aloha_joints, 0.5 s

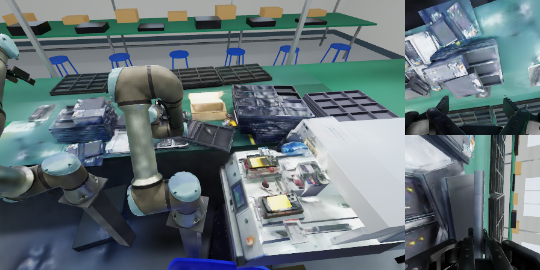R joints 111 -54 122 -221 -96 94, 593 74 866, 86 22 -46, 44 12 89, 15. L joints 129 -120 107 -102 -108 35, 252 542 1182, 49 1 -87, -2 100 0, 88. Camera -339 -409 1566, 71 15 -69, 20 -98 -1
[2.257, -2.087, 1.865, -1.772, -1.888, 0.616, 1.00, 1.941, -0.945, 2.126, -3.849, -1.681, 1.636, 0.17]

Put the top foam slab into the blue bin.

[2.257, -2.087, 1.865, -1.772, -1.888, 0.616, 1.00, 1.938, -0.977, 2.119, -3.810, -1.678, 1.636, 0.00]
